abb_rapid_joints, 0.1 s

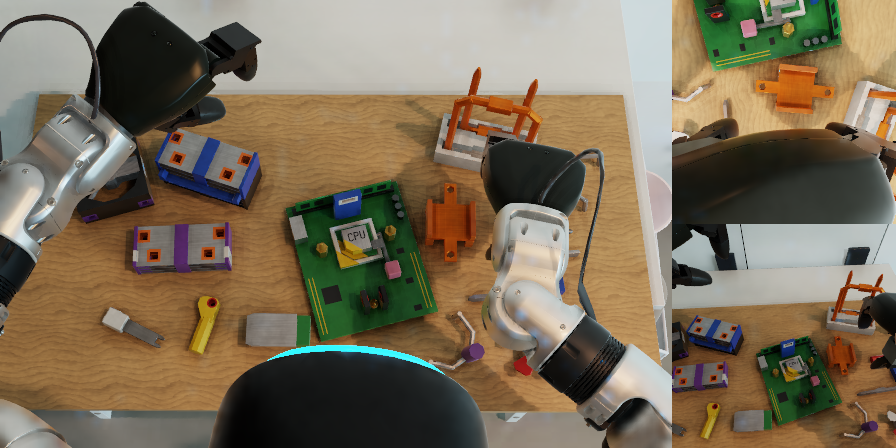R joints -36 -35 50 -7 -43 61 26, 342 -117 90, 4 25 -97, 99 13 7, 67, tips -32 42 137, -35 120 128, -56 40 57. L joints -44 64 -43 8 19 -14 13, 379 130 226, 41 -39 -82, 56 -60 57, 27, tips 2 65 132, 5 99 134, 43 42 57. Camera 0 0 859, 38 4 -92, 9 -100 -1
T_ROB_R: MoveAbsJ [-35.6,-34.8,50.1,-7.2,-43.1,61.4,25.6], vmax, fine, tool0;
T_ROB_R: g_MoveTo 67.3;
T_ROB_R: Set_thumb [-32.4,42.1,136.7];
T_ROB_R: Set_index [-35.0,120.2,128.3];
T_ROB_R: Set_middle [-56.3,40.4,56.8];
T_ROB_L: MoveAbsJ [-44.3,64.0,-42.6,8.2,19.4,-13.8,12.9], vmax, fine, tool0;
T_ROB_L: g_MoveTo 26.9;
T_ROB_L: Set_thumb [2.2,65.4,131.5];
T_ROB_L: Set_index [4.6,99.4,134.1];
T_ROB_L: Set_middle [43.5,42.1,57.1];

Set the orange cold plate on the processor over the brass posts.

T_ROB_R: MoveAbsJ [-36.8,-30.0,49.3,2.1,-41.0,60.4,23.3], vmax, fine, tool0;
T_ROB_R: g_MoveTo 73.5;
T_ROB_R: Set_thumb [-32.3,42.7,136.8];
T_ROB_R: Set_index [-34.9,119.8,128.3];
T_ROB_L: g_MoveTo 32.8;
T_ROB_L: Set_thumb [1.9,66.3,131.3];
T_ROB_L: Set_index [4.5,98.7,133.9];
